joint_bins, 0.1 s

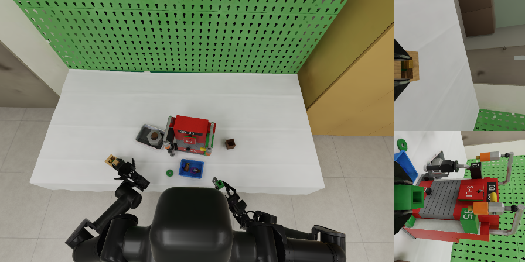R joints 13 -77 65 -132 -21 -28 -39, 248 -133 206, 82 55 -17, 56 -83 0, 28. L joints 19 46 -23 -114 50 -13 88, 356 443 134, 50 80 -32, 85 -53 -1, 24. Camera 70 -6 1249, 42 0 -91, 5 -100 2

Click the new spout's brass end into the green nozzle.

128 128 128 128 128 128 128 0 128 125 131 129 127 130 128 61
